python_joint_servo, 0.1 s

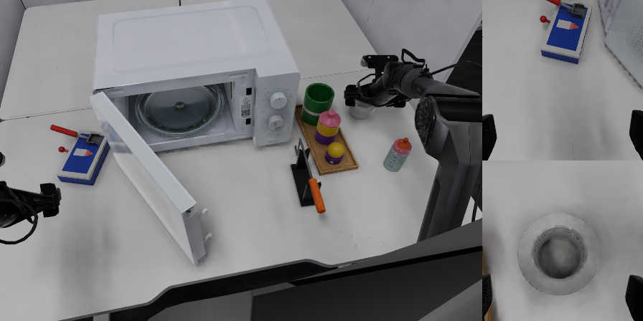R joints -16 119 -86 0 27 -1, 507 -445 79, 51 -14 -85, -25 -97 1, 99. L joints 20 59 -39 -26 40 41, 269 349 220, 66 -4 -75, -6 -100 0, 100. Camera -142 37 796, 58 -12 -80, -19 -98 0
right.servo_j([-0.280, 2.082, -1.499, 0.003, 0.475, -0.019])
right.gripper.move(0.099)
left.servo_j([0.351, 1.025, -0.682, -0.452, 0.702, 0.713])
left.gripper.move(0.100)

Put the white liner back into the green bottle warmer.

right.servo_j([-0.282, 2.083, -1.516, 0.023, 0.473, -0.027])
right.gripper.move(0.100)
